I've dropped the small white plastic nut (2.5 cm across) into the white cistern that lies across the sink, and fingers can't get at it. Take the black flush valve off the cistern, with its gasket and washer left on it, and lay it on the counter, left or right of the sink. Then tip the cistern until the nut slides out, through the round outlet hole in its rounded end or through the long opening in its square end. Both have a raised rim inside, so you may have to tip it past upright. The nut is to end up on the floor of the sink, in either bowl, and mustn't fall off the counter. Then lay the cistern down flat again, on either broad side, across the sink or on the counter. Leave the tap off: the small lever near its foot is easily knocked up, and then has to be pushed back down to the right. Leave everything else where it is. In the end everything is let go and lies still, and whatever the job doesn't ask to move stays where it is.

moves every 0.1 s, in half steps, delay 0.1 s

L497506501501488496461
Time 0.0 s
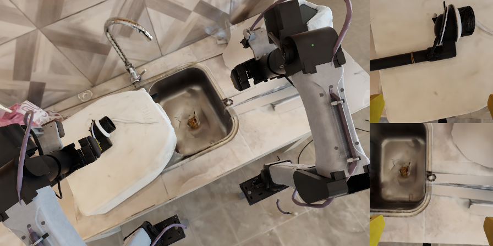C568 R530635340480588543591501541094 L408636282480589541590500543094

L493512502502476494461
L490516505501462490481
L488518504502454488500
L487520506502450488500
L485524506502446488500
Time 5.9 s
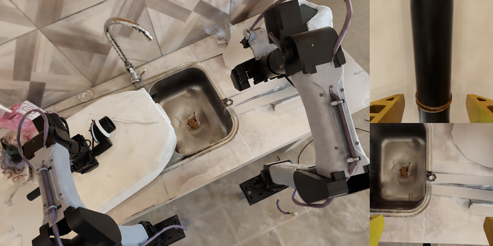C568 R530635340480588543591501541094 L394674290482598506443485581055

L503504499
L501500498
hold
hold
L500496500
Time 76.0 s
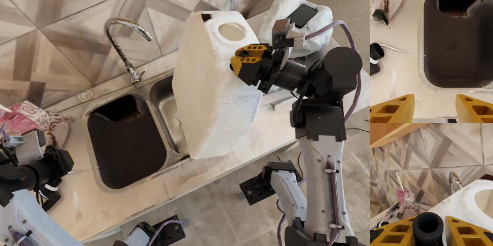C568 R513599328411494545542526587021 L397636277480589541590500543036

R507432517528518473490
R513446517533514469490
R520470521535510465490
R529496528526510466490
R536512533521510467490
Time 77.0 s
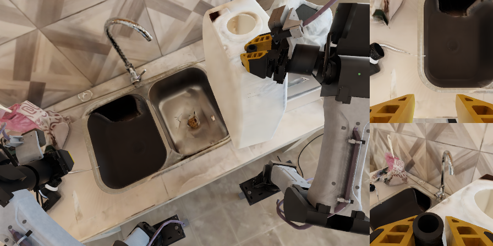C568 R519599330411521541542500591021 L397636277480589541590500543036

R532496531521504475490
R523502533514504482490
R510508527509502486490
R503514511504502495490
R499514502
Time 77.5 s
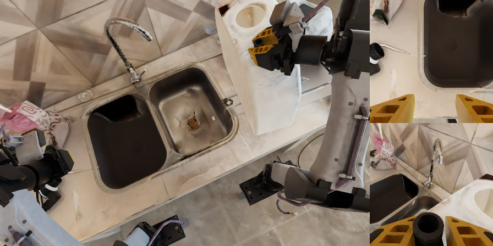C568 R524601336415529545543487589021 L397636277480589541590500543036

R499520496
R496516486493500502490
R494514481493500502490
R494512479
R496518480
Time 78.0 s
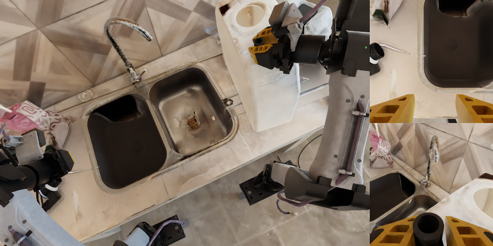C568 R524604338416529545543486589021 L397636277480589541590500543036

R495520484
R496516486493500502490
R497512489493502502490
R497510489491502501490
R497510489491502501490
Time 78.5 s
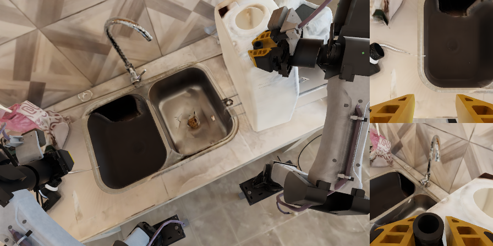C568 R524605337416528546543484589021 L397636277480589541590500543036

R497510489491502501490
R497510489491502501490
R497510489491502501490
R499508491491502501490
R499508496491502501490
R500508500493502502490
R501510503493502502490
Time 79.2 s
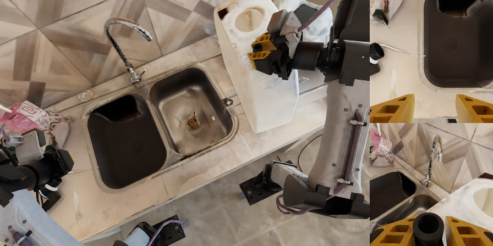C568 R524605336416528545542484589021 L397636277480589541590500543036

R501508504493502502490
R501508504493502502490
R503508505493502502490
R501506504493502502490
R503506505493502502490
R503506505493502502490
R501506504493502502490
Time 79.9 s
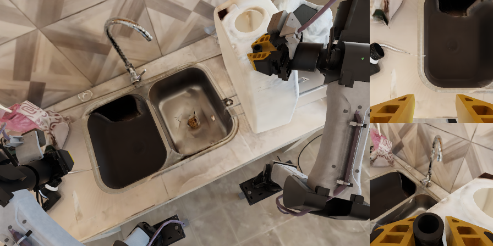C568 R523605335416528546543484589021 L397636277480589541590500543036

R491510514496506494490
R482516523500510487490
R468524519501514479490
R466528514500520473490
R456530500502518469490
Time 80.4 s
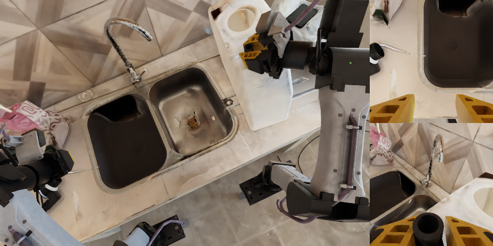C568 R518606337416531545541481589021 L397636277480589541590500543036

R451534495502518467490
R461532498503518472490
R461532498502520473490
R457534496504518474490
R468530500504520476490
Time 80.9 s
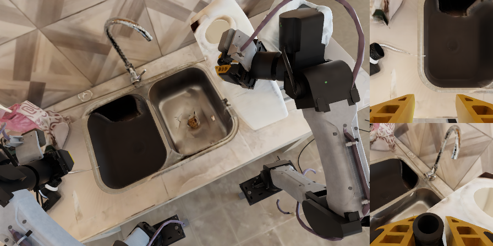C568 R503611331421542545535471589021 L397636277480589541590500543036

R466532500506520477490
R458534501507520473490
R465532503508520475490
R464534507508522475490
R458540513511522474490
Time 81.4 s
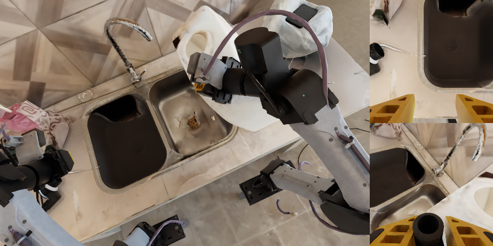C568 R491616324425550544528464589021 L397636277480589541590500543036

R451544514514522471490
R449548513514520471490
R448552510514518471490
R447552508514516471490
R460544512512516477490
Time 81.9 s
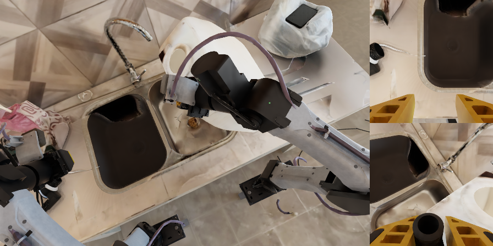C568 R478624319433558546522456587021 L397636277480589541590500543036

R461546510514516477490
R457550509514516475490
R447560502516514471490
R462548507514512475490
R463548509516514478490
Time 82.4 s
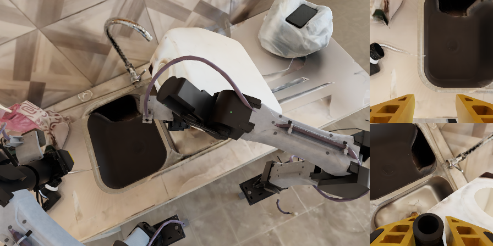C568 R466634315440565547513450586021 L397636277480589541590500543036

R462548507516514478490
R454560504517514474490
R466546508516514478490
R469544511517514480490
R467544512518516483490
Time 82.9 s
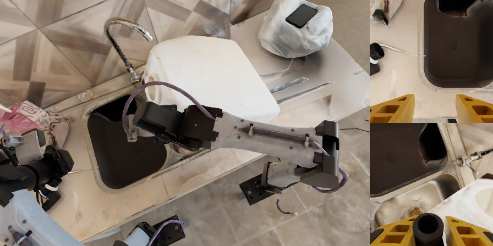C568 R457645310449571548503446584021 L397636277480589541590500543036

R459554510520516479490
R469542511518514483490
R470542513518514483490
R468542513518514483490
R461556510520514479490
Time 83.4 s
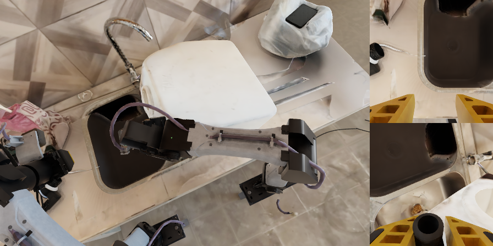C568 R450657307457575551496442581021 L397636277480589541590500543036

R471542512518514483490
R475542513518512485490
R475542513520512485490
R469556511521512482490
R477544511520512485490
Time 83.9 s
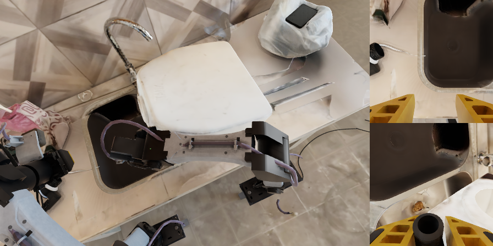C568 R444670305468577554488440579021 L397636277480589541590500543036

R479546512520510485490
R477546511520510485490
R473560512521510482490
R480546510518508485490
R485550508518506483490
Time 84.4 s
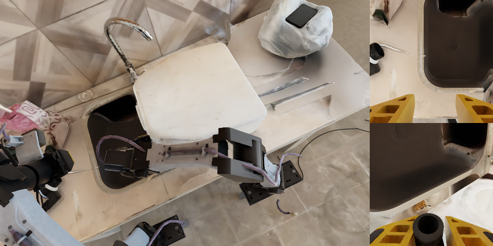C568 R440684303478578558480438576021 L397636277480589541590500543036

R484548510518506485490
R486538512516508489490
R489542509517506487490
R491536510515506486490
R490534511516506489490
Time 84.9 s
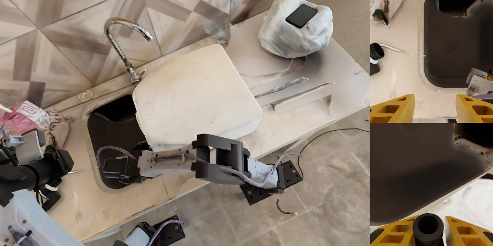C568 R438695302486578561473438573021 L397636277480589541590500543036

R492524512516506490490
R492518510515506494490
R492512512514506496490
R492512510514504496490
R492512510514504496490
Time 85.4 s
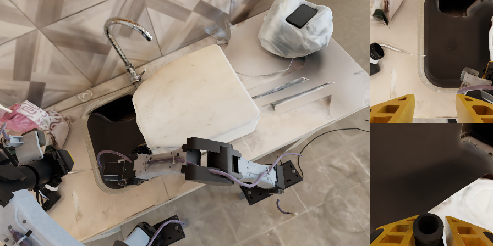C568 R437701302490577562470438572021 L397636277480589541590500543036

R493516508513504494490
R494520506513504494490
R496522505511502491490
R501516503509500492490
R501512503509500492490
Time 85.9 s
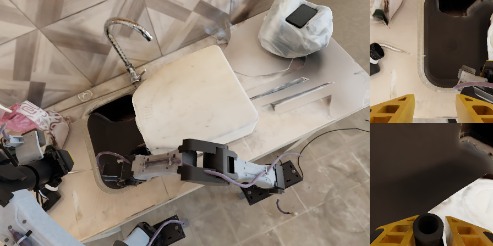C568 R435703303491576564471436571021 L397636277480589541590500543036

R503510503509500492490
R503510503509500492490
R501510503509500492490
R501510503509500492490
R503508503508500494490
R506502502508500494490
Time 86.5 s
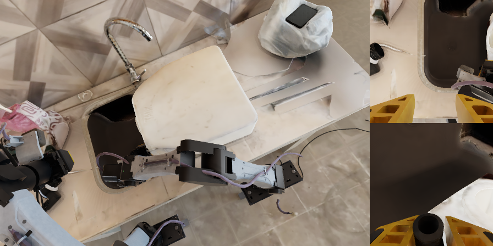C568 R435705303492576565471436571021 L397636277480589541590500543036

R506502502506500494490
R504502501506498496490
R506500502504498495490
R506500502504498495490
R506500502504498495490
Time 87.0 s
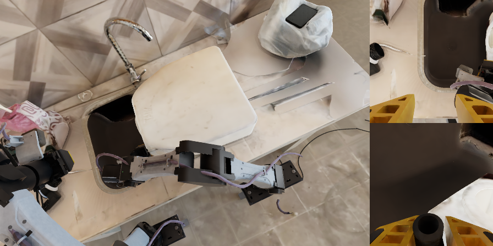C568 R435705303492575565471436571021 L397636277480589541590500543036

R506500502
R505500504
R505500504
R504500506
R503500505503498497514
R503500505503498497512
R503500505503500499510
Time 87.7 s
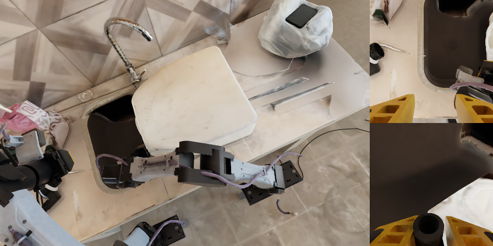C568 R435705302493575566467436569027 L397636277480589541590500543036

R499502508499508508500
R501502511499510510500
R501504511499510508500
R504504508498510506500
R504504506499508504500
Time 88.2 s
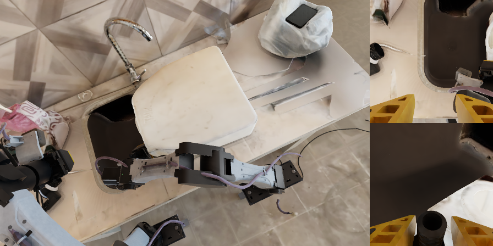C568 R435704302492574567465435568032 L397636277480589541590500543036

R494498494
R484492484
R474472470
R469454458
R476426452500498506500
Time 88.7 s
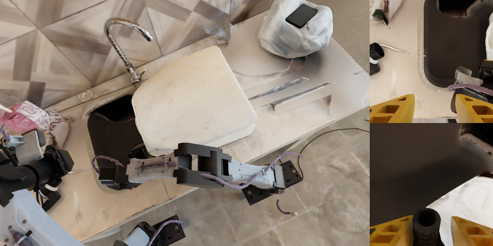C568 R434702301496574567467436570032 L397636277480589541590500543036

R481410454499498508500
R491406470499498508500
R493402483499500508500
R493426489499500508500
R487446489500498513500
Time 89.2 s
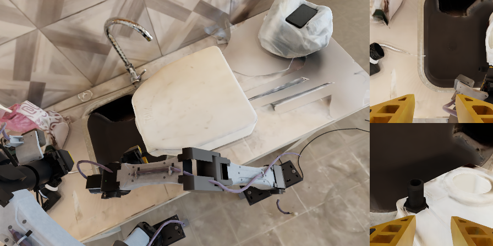C568 R434688296497574567466436569032 L397636277480589541590500543036

R491468489499498510500
R495472490500496506500
R495472490500496506500
R495472490500496506500
R495472490500496506500
R496474494500498506500
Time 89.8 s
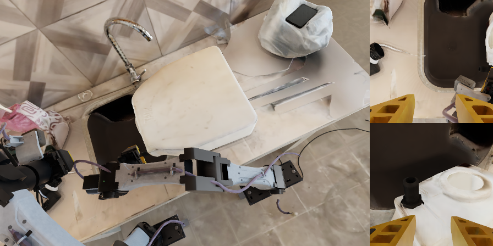C568 R433686295496574567467436569032 L397636277480589541590500543036

R496480499
R497488501
R497496501
hold
hold
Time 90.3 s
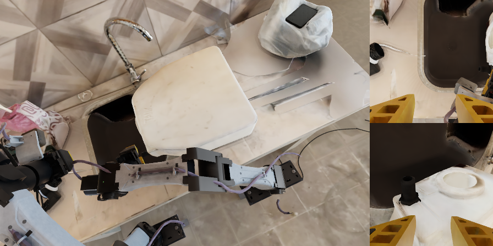C568 R433683294493574567469435569032 L397636277480589541590500543036

hold
hold
hold
hold
hold
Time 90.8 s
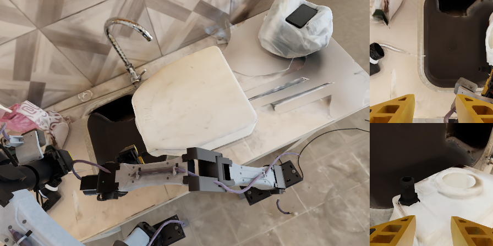C568 R432683294493574567469435569032 L397636277480589541590500543036

hold
hold
hold
hold
hold
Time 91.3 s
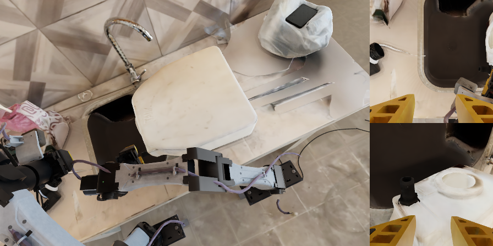C568 R432683294493574567469435569032 L397636277480589541590500543036

hold
hold
hold
hold
hold
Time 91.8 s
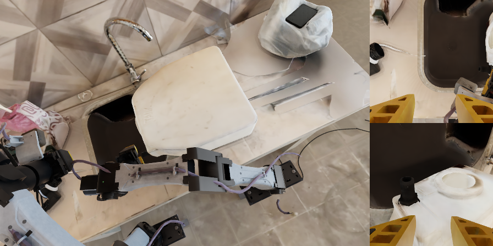C568 R432683294493574567469435569032 L397636277480589541590500543036

done
